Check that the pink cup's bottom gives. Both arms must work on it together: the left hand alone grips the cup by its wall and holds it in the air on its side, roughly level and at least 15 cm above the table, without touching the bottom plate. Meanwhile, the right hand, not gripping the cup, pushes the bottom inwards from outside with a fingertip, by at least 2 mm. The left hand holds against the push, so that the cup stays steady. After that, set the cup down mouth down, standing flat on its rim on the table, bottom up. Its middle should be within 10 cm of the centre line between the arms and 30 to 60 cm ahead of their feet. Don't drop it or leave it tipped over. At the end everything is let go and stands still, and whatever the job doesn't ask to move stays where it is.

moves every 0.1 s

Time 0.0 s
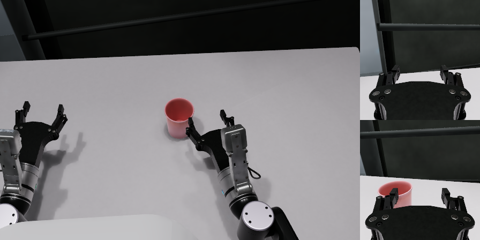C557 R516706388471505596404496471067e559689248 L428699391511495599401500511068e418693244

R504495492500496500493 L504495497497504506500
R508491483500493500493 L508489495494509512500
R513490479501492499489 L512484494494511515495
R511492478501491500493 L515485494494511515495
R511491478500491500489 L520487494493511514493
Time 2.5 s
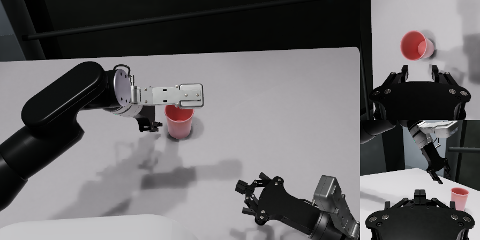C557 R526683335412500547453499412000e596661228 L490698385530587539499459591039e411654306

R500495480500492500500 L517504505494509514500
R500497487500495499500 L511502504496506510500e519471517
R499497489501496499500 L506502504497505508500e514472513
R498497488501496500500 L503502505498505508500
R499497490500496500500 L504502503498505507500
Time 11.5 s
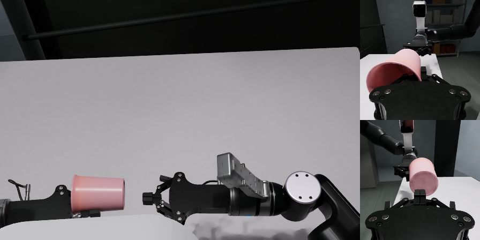C557 R484678327400500501499500400000e590675257 L468678322599503509491498600003e362640252

R492499501 L500502497498499494499
R493499501 L500502499
R493499500500499499500
R491499500
R492499501501498500500
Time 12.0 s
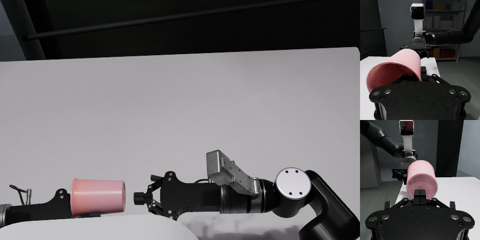C557 R480679327400500499501499400000e588676260 L468678321600500510490500600003e363641252

R491498500
R493499501
R496499501
R498499501
hold
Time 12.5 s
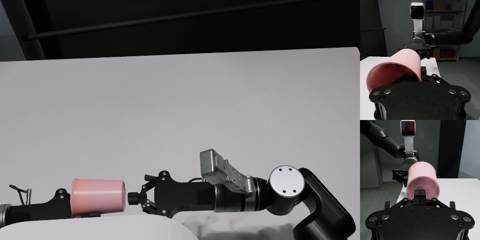C557 R478678327400500497503500400000e586677261 L468678321599500510490500599003e363641252

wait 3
R496499501
R493499501
R491498499 L502499499
R491498498 L503498497
R494498498 L504498496
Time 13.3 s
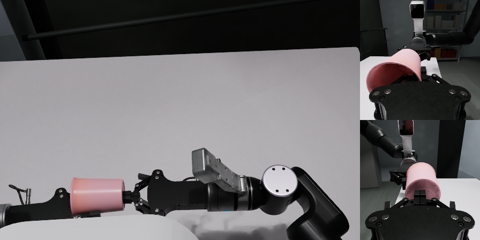C557 R475678328400501498502500400000e585678262 L468678322599500511489500599003e363641252

R495498497 L506497495
R494497495 L508496493
R493496494 L509495491
R492495493 L511494490
R491495492 L512494489499503499499
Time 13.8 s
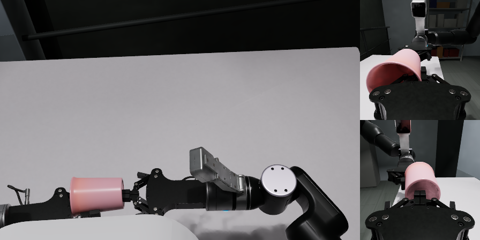C557 R475678329400502500500500400000e585678262 L467678322599502514486500599003e362640251

R491495491500497502500 L512494488500504498499
R491494491500497502500 L512493489500504498499
R492495491500498502500 L512493489500504498499
R492495491 L512494489500504498499
R492495490500498502500 L512493489500504498499
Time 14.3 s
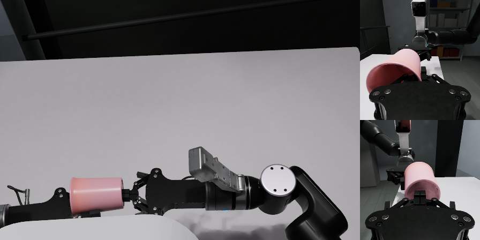C557 R474678329400502500500500400000e584678262 L467678322599502514486500599003e362640251

R492494490500497502500 L512493488501504498499
R492494490500497502500 L512493488501504498499
R492495490500497502500 L512493489500504498499
R492495490500497502500 L512494489500504498499
R492495490500497502500 L512493488500504498499
R492495490500497502500 L512493488500504498499
R492495490500498502500 L512493489500504498499
R492495490500498502500 L512494489500504498499
R492494490500497502500 L512493489500504498499
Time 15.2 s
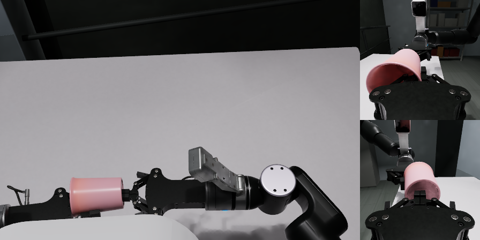C557 R474678329400502500500500400000e584678262 L467678322599502514486500599003e362640251

R492494490500497502500 L512493488501504498499
R492495490500497502500 L512493488501504498499
R492495490500497502500 L512493489500504498499
R492495490500497502500 L512493489500504498499
R495496492500497502500 L508495491500504498499
R499497494500497502500 L504497494500504498499
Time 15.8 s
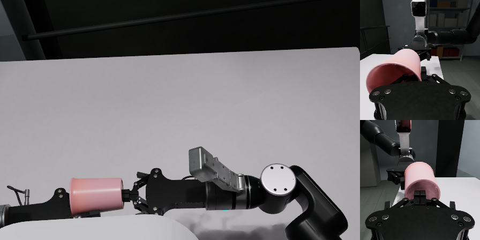C557 R474678329400502499501500400000e585678262 L467678322599502513487500599003e362640251

R503498496 L502499497500504498499
R507500499 L499501500501503498499
R509500502500500501517
R510500506500500500517
R507501503500500500540
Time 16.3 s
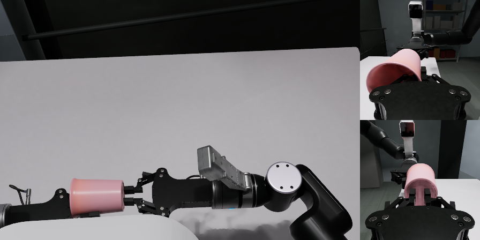C557 R477678329400500497503500400019e585677263 L467678322600500510490500600003e363641252

R503500502500500500540
R501500500500500500540
R501500500500500500524
R501500500500500500512
hold
